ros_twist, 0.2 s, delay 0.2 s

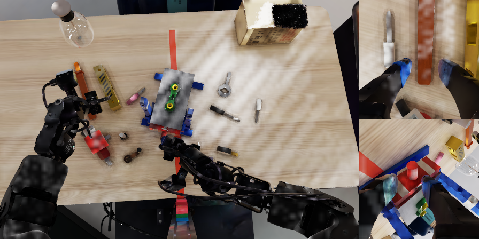R 249 22 62, 54 53 -65, 19 68 71, 28. L 372 260 34, 36 12 -93, 29 -96 -1, 34. Camera 154 1 750, 22 -2 -98, -5 -100 1

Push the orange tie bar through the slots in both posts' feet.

right_twist: {linear: {x: -0.013, y: -0.014, z: 0.013}, angular: {x: 0.00, y: 0.00, z: 0.00}}
right_gripper: {position: 0.028}
left_twist: {linear: {x: 0.009, y: 0.003, z: -0.016}, angular: {x: 0.00, y: 0.00, z: 0.00}}
left_gripper: {position: 0.034}
